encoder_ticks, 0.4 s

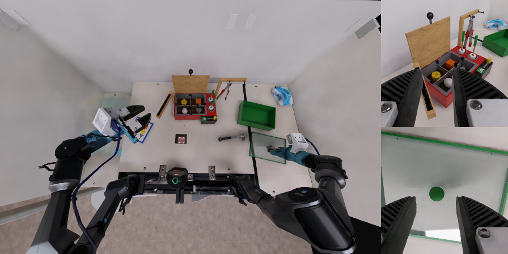R joints -65 83 -45 24 50 -75, 184 -489 60, 34 -1 -94, -4 -100 -1, 44. L joints 17 60 -39 -80 60 101, 295 164 267, 67 -69 -28, -71 -70 -1, 32. Camera 115 -16 691, 28 -1 -96, 2 -100 1
1313,2996,1534,2320,2615,1192,44,2240,2725,1604,1136,2734,3196,32

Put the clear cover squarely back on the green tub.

1336,3026,1566,2339,2545,1176,45,2240,2725,1604,1136,2734,3196,32
